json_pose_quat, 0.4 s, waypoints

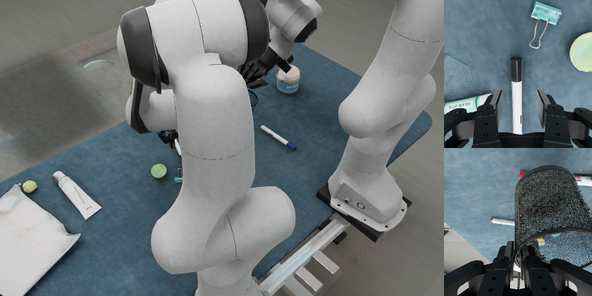R 433 -195 163, 18 71 -68, -98 17 -9, 7. L 439 39 76, 13 -4 -99, 32 95 0, 34. Camera -274 504 963, 51 -45 -74, -66 -75 0
{"right": {"position": [0.433, -0.195, 0.163], "rotation": [0.332, -0.604, 0.688, 0.227], "gripper": 0.007}, "left": {"position": [0.439, 0.039, 0.076], "rotation": [0.068, 0.162, 0.984, -0.011], "gripper": 0.034}}

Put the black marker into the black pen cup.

{"right": {"rotation": [0.333, -0.603, 0.688, 0.227], "gripper": 0.000}, "left": {"position": [0.422, 0.039, 0.031], "rotation": [0.071, 0.162, 0.984, -0.011]}}
